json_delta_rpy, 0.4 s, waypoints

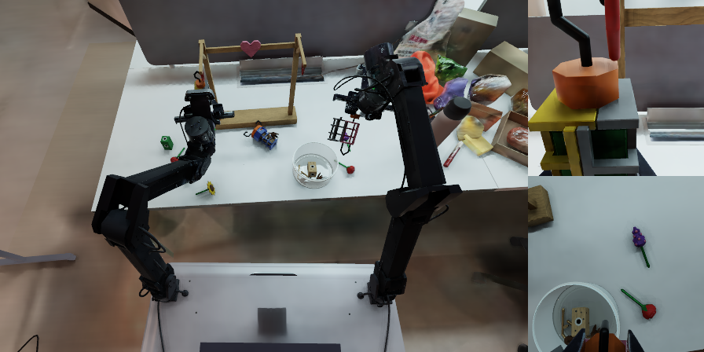R 444 -236 265, 42 4 -91, -17 -98 -12, 25. L 514 206 254, 99 12 4, 12 -99 1, 38. Camera -95 13 865, 48 2 -87, 1 -100 -1

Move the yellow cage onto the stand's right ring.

{"right": {"position": {"x": 0.1, "y": 0.0, "z": 0.2}, "grip": 0.00}, "left": {"position": {"x": -1.6, "y": 13.2, "z": -0.8}, "rotation": {"roll": 0.7, "pitch": 0.7, "yaw": -0.5}, "grip": 0.00}}
